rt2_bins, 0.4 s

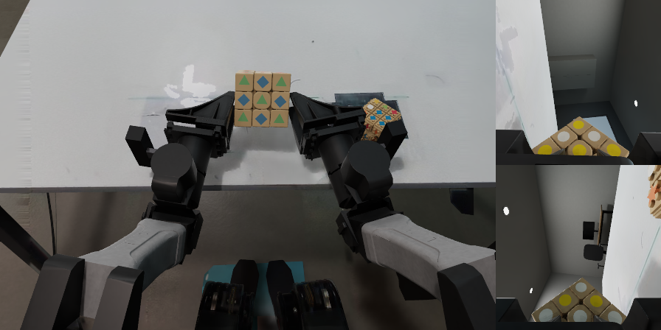R 613 -36 110, 97 21 14, 14 0 -99, 38. L 620 71 109, 97 -19 15, -15 0 99, 38. Camera 110 48 629, 59 0 -81, -2 -100 -1

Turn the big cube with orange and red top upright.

0 145 136 109 128 136 124 122 146 136 109 127 136 123 123
